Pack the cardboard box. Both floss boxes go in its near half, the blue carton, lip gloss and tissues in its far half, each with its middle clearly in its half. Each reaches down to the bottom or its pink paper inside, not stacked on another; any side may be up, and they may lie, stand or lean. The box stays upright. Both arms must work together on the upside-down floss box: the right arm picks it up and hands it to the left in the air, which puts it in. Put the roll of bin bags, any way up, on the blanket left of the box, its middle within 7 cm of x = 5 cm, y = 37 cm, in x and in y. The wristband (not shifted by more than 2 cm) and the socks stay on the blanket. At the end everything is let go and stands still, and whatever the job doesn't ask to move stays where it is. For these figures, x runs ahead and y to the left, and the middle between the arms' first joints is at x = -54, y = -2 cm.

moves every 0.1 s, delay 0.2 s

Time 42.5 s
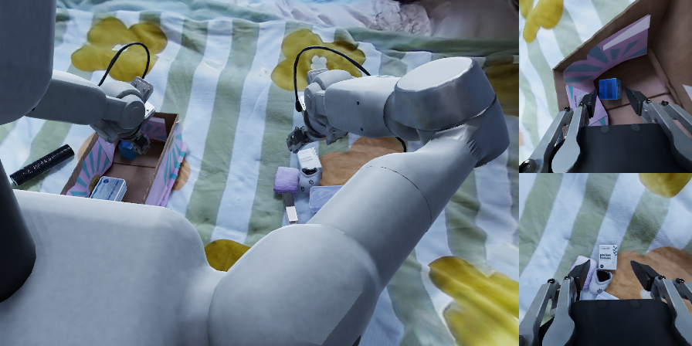C549 R530729468500591540596489525075e554610365 L424740480483587547583538459052e383613397

R507526507496502498500 L512464487503511491500
R508521503497502498500e480510511 L508474488502508493500
R505517503e484506508 L511480486501509492500
R507514504 L513479486503513489500
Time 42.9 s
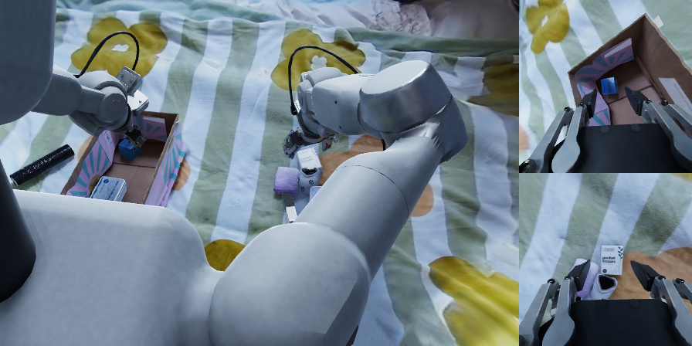C549 R529739470501594533597491524075e546615370 L426728475496586550582532452052e372604394

R506513503 L509478484504514488500
R504513501 L511480480503514489500
R503508501500500500462 L513483478502513489509
R503504500500500500462 L514485479503513488509
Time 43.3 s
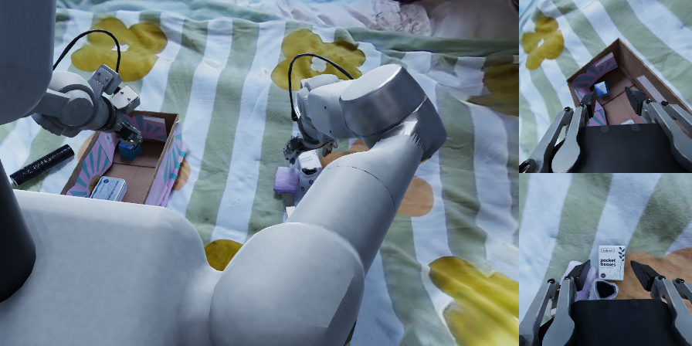C549 R530743472501594534597490524075e542617372 L431720469520583553575522438052e360599389

R503502500500500499473e495495504 L514489477503514488507
R502501500500500499491e494494504 L514492475503514489500
R504500500500499499482 L514492476503513489508
R503499500500500500483 L514493476503513489508
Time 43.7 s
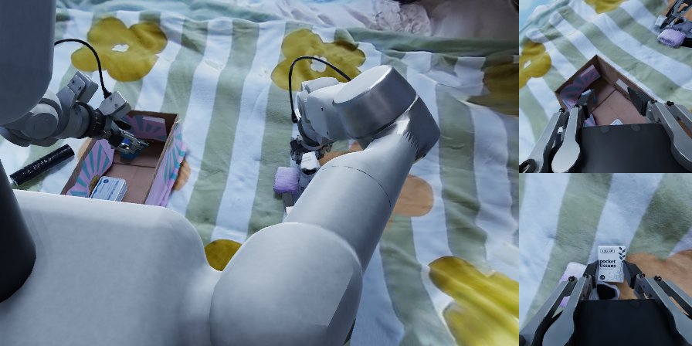C549 R530744472501594534596490524042e541618373 L438715461544574550564513425061e349598383

R502491499500501500485 L513493476502513489514e482512486
R500483499500501500485 L513492476502514489510e484513487
R498476500500500500485 L515486477503512488506
R496474500e503473501 L514483477503511490500
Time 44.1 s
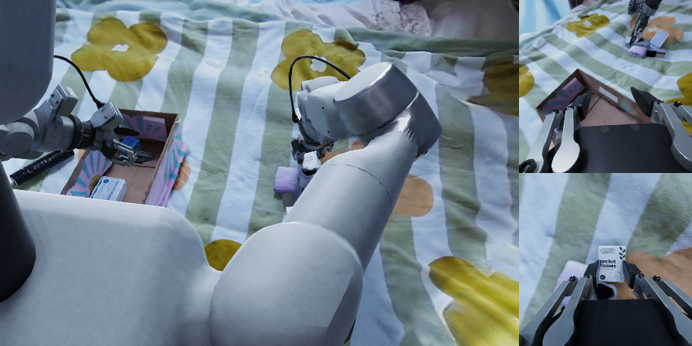C549 R531742471502594534596489524041e541616373 L443712452563565543551507414073e343600379

R496480499e500476502 L513482477502508494500
R500486499 L512483480501504497500
R500491498 L512483484
R500493498 L509486487500501499500
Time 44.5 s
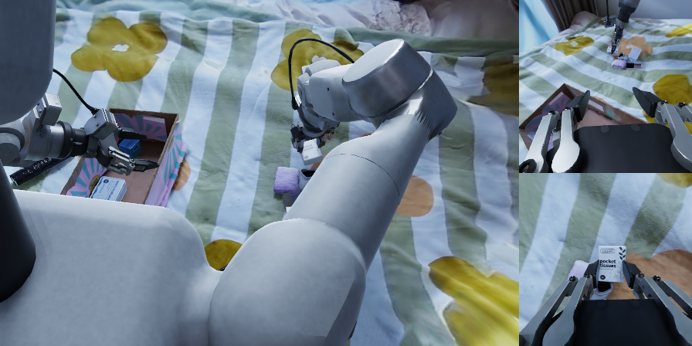C549 R530733472502594534596489524041e543608373 L448705442575556536540505409076e339602375

R500495499 L506491492
R500492498e495485503 L507489490
R500488498e495481503 L509484485
R500490500 L508486488e493499493
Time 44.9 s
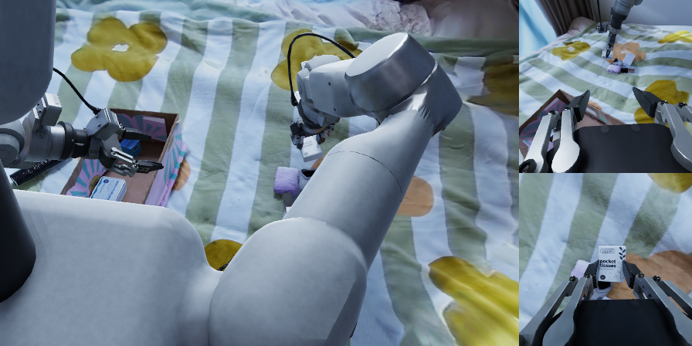C549 R529731471502594534596490524041e543605373 L452701438576555535540504408076e337600374

R499496500 L504494495e496502496
R500501498 L501498501
hold
hold
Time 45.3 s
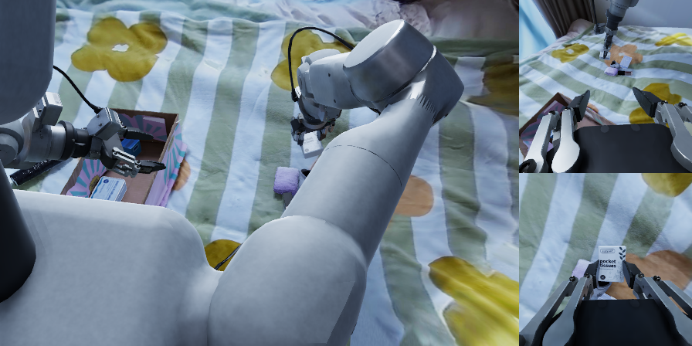C549 R529728471502594534596489524041e543602373 L454697434576554535539504408076e335599372

hold
hold
hold
R494499497500495501490
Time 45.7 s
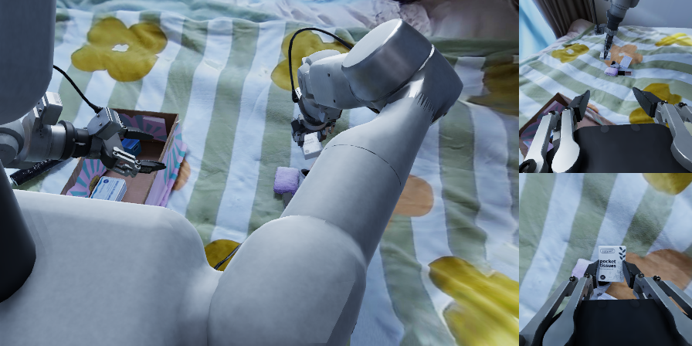C549 R530728471502594534596489524041e542601373 L454697434576554535539504408076e335599372

R490497495500490501490
R487496492500486500490
R485495491500483500490
R483496489499481500490
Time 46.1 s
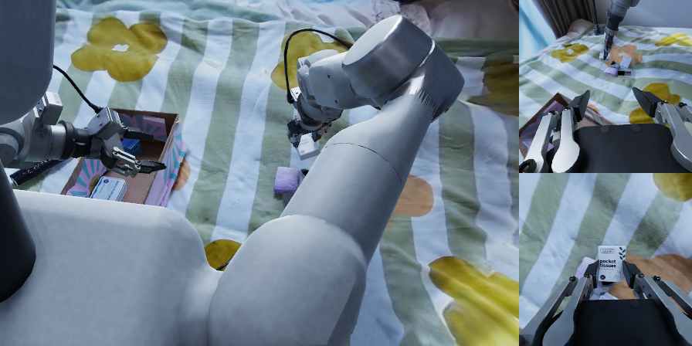C549 R526727470497594534594490534041e542600373 L454697434576554535539504408076e335599372

R484495490499481500490
R482495490499481500490
R482495491500481500490
R482495490500480500490
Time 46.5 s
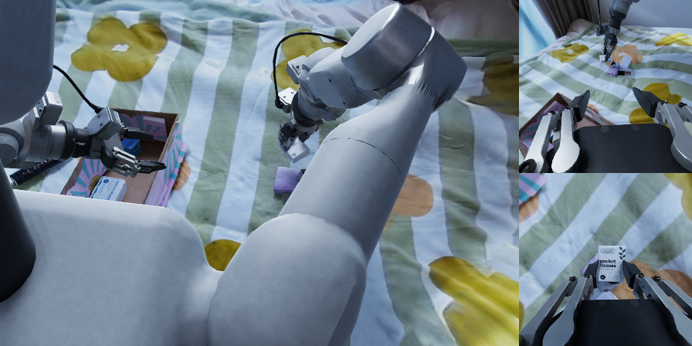C549 R517725465487594530579492561041e541596373 L454697434576554535539504408076e335599372

R483495490499481500490
R483495491499481500490
R483495492500481500490
R484495492500481500490e499502501
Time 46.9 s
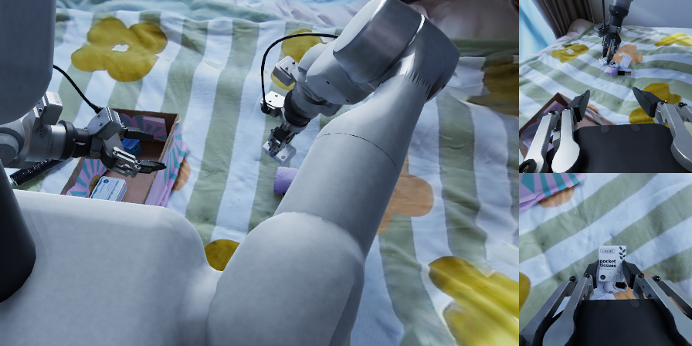C549 R508723461478594524558493581041e539594374 L454697434576554535539504408076e335599372

R484495492500481501490e499505501
R481494494500482502490
R483495492500482500490
R482495492500481500490
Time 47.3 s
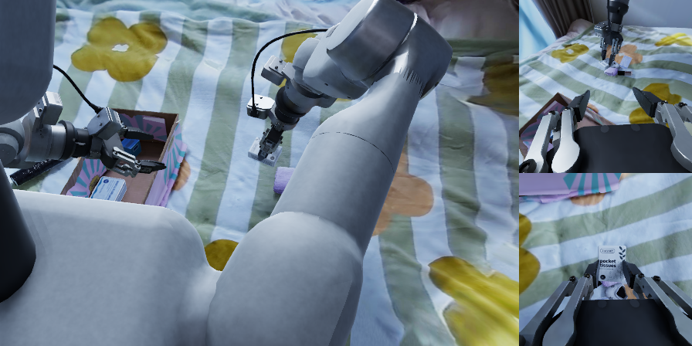C549 R502721457471594517536494593041e537594375 L454697434576554535539504408076e335599372

R484496492499481500490e495508503
R484495494500481500490e496511503
R479495493500482502490
R480495492500481501490
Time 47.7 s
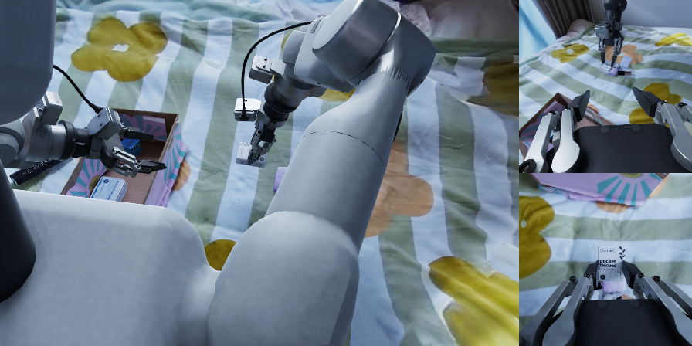C549 R494719453467594506504495600041e533595377 L454697434576554535539504408076e335599372

R482496492500481501490
R481495492500482501490
R481494492500482500490e491511503
R475487490500485500490e496503501
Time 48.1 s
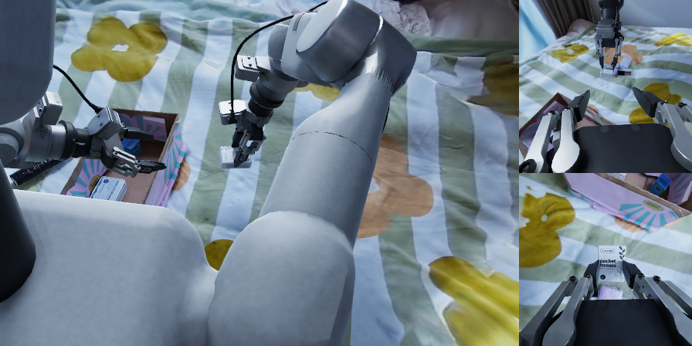C549 R485717448465594496477495597041e529597379 L454697434576554535539504408076e335599372

R468480489500489502490
R471478488500493501490
R476478489
R487488494e506493497
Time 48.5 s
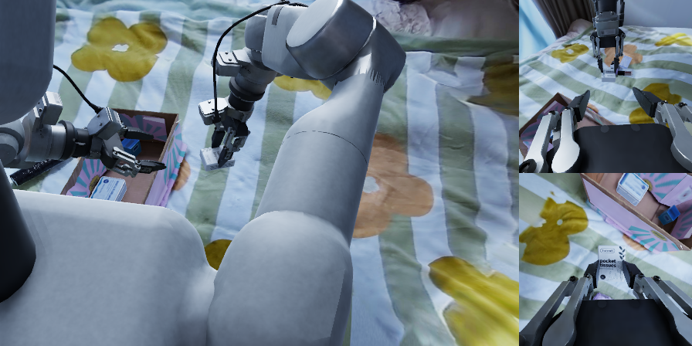C549 R476712444466594490461496592041e527597379 L454697434576554535539504408076e335599372

R495495498e507502498
hold
hold
hold
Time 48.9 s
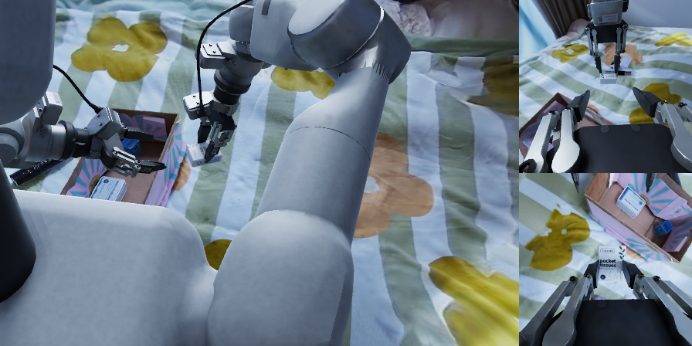C549 R472707442466594490460495591041e527593379 L454697434576554535539504408076e335599372

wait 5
L505503503500500501500
L510506506499500502500
L516510509498500504500
L519513512498499505500
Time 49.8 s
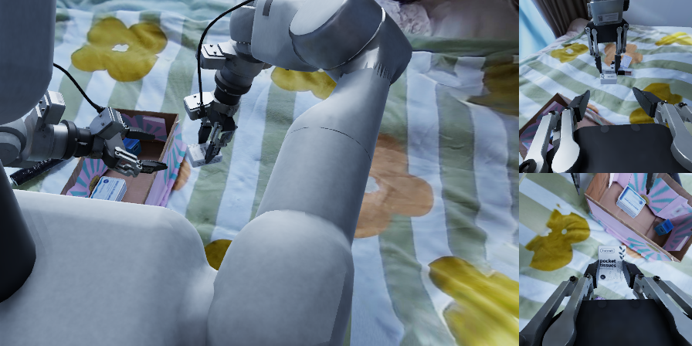C549 R472707442466594490460495592041e528593379 L456698435576556534539504408076e338599374

L519512511
L515511509
L511511507
L506506505500500501500
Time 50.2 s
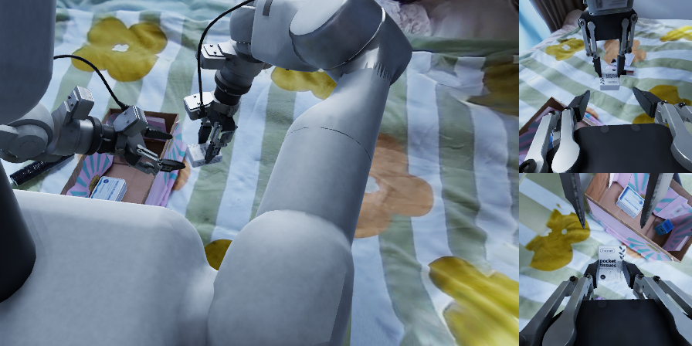C549 R472707442466594490460495592041e528593379 L463703439573560534539504408076e345600380

L505505503
L505505504e504508503
L506506503e504509503
L505506503
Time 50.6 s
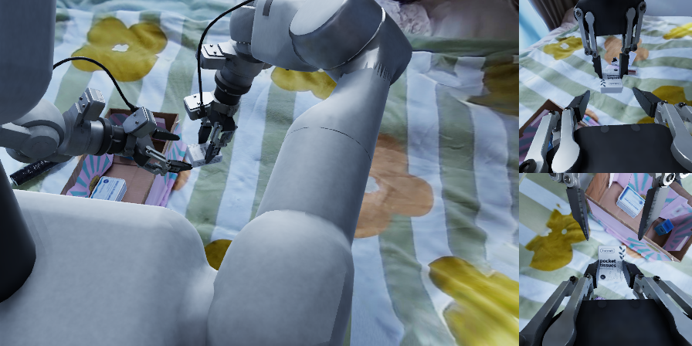C549 R472707442466594490460495592041e528593379 L466704440572560534539505408076e348602383

L505505503
L505505503
L503504503
L502503502500499500460
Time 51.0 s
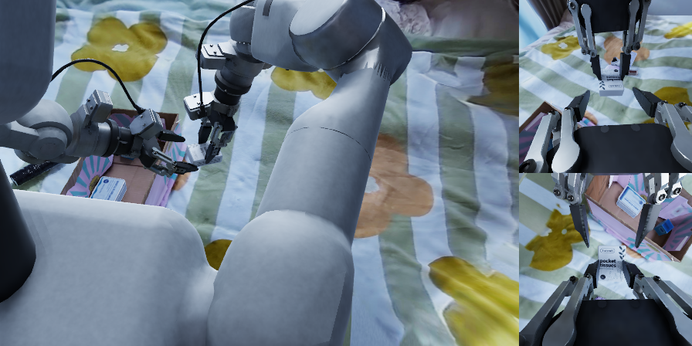C549 R472707442466594490460495592041e528593379 L468707441572560533539505408076e350604384

L501501501500499500460
L501501500500500500462
L500501501500500500481
L498501502500499500487
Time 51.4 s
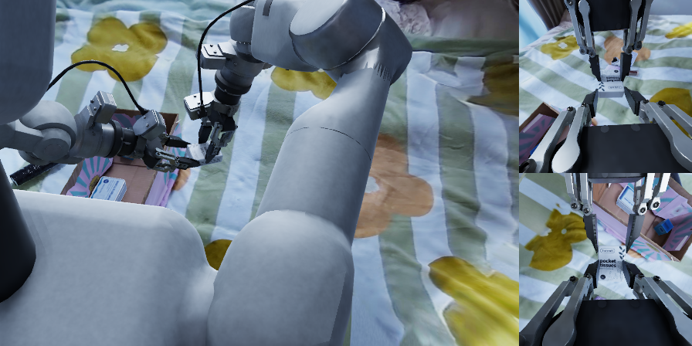C549 R472707443466594490460495592041e528593379 L469707441572560533539504408044e351605385

L498501502500499500487
L498501502500499500487
L498501502
L498501502
L498500502
L498500502
L498500502
L499500502
L499500502
L499500502
L499500502
L499500501
R499500500500500500530 L499500501
R500499500500500500530 L499500502
R500499500500500500523
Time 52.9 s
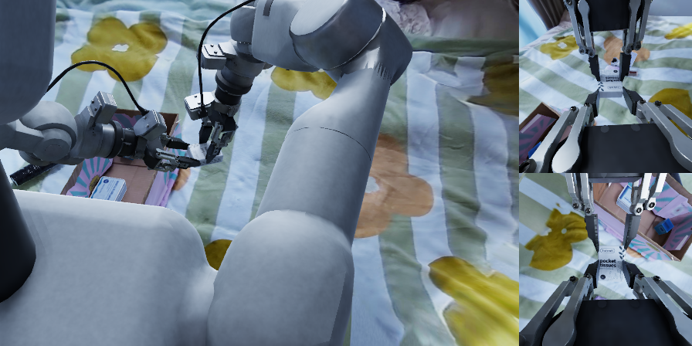C549 R472707443466594490460495592043e528593379 L469707441572560533539504408040e351605385

R502500502500501500507 L502500497
R509488504 L496500501499498499490
R515476505 L490501507499494499490
R527479505502504498500e525490490 L480503516499489499490
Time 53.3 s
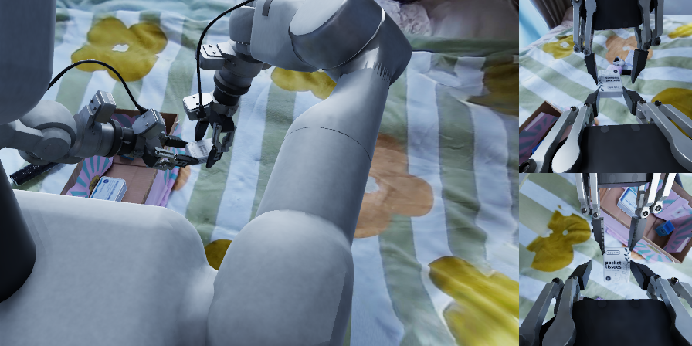C549 R472706442466593489460496592069e530593378 L468707443572560535541504409040e350605384

R535491502503506496500e531494488 L472506522499485499490
R532504498502506497500 L475504519498486499490
R530510497502506497500 L477503517498486498490
R534513498502507496500 L478502518498486498490e490511491
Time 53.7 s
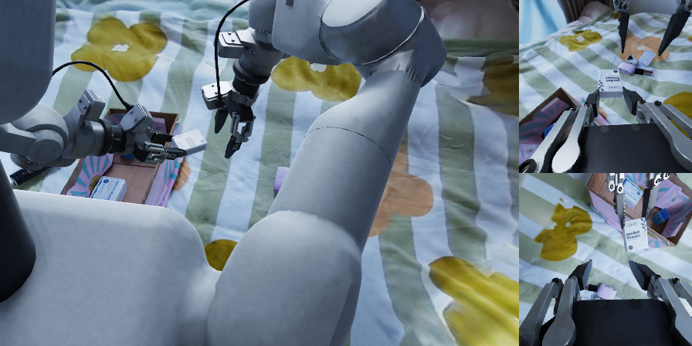C549 R482701443468595493465495594070e537590375 L459709450566560545555502417040e347607382

R537514498502507496500 L477503518498486498490e490512491
R535514499503507496513 L478502519499486498490
R535514498503507496513e522505489 L477502519499486498490
R535514497502507496509e521507488 L476503519498486498490
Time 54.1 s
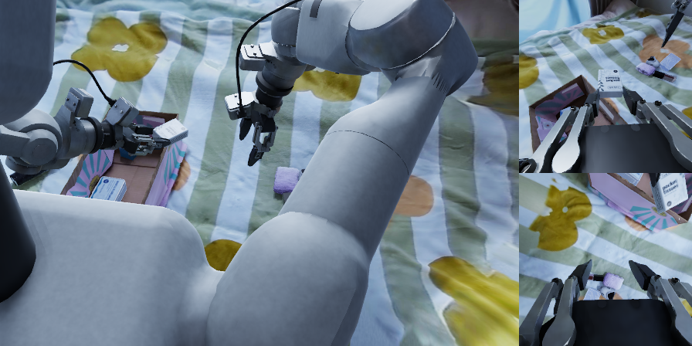C549 R497707442473596500475493596073e545589371 L448710460555560558573499432040e344610379

R532514498502507497500 L475503521498486498490
R532515497502506496500 L478508520499487499490
R535515497502507496500 L480513518499488499490
R535515497502507496500 L488523510499492499490e505521500
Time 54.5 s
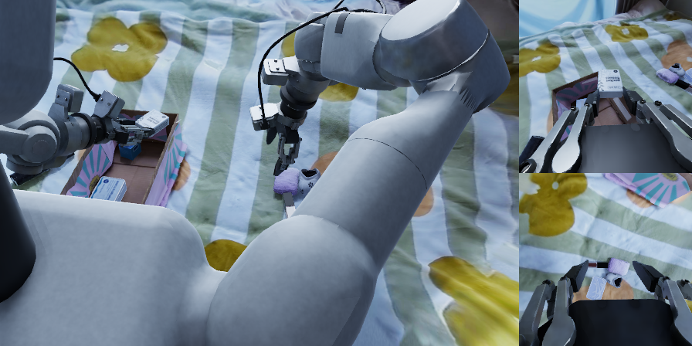C549 R508711442478597505482491598081e551591367 L439711467545560566584496447040e343613378

R536516497502507496500 L494529506500496499490e506525500
R535516497502507496500e516509489 L499535501
R536516497502507495500e516510488 L501535499
R531514498503507496500 L501532499
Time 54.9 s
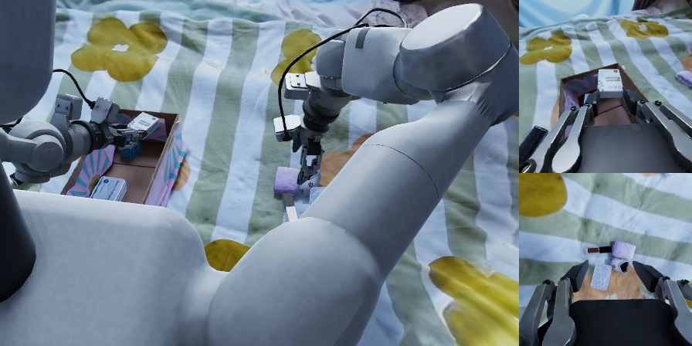C549 R524718441485598510492488599081e557592363 L434722471538560570590494456040e346620379

R525511498502505497500 L500528499
R522509497501504498500 L500523499
R520508499501504498500 L501518499
R518507500501504498500 L502514498
